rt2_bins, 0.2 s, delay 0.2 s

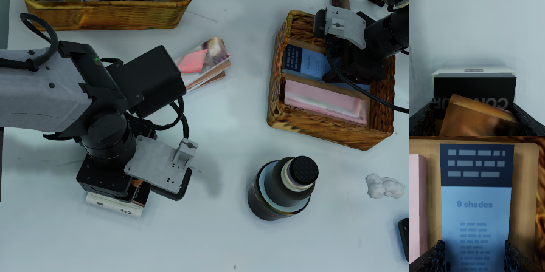R 301 -236 28, 9 33 -94, 97 -25 1, 47. L 102 115 41, -13 -31 -94, -91 40 0, 52. Camera -123 198 733, 37 -25 -89, -10 -97 23

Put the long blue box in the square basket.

0 128 127 128 128 128 128 138 128 128 128 128 128 128 125
